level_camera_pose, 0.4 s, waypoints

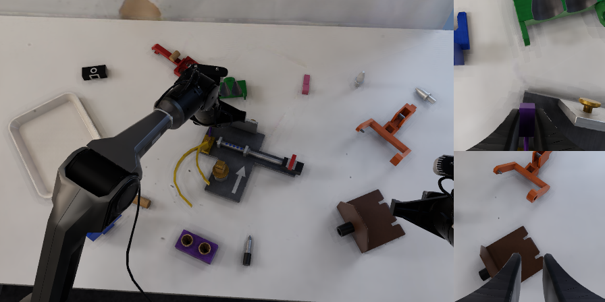R 316 626 208, 12 80 59, 98 -1 -18, 17. L -50 835 475, 6 97 25, 98 -2 -18, 11. Camera 873, -2 90 43, 100 2 0
R579656302512580559598499482017 L488709369506597525598498482011

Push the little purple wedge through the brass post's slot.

R579657302511580559598499482016 L488709368508597524596498474008
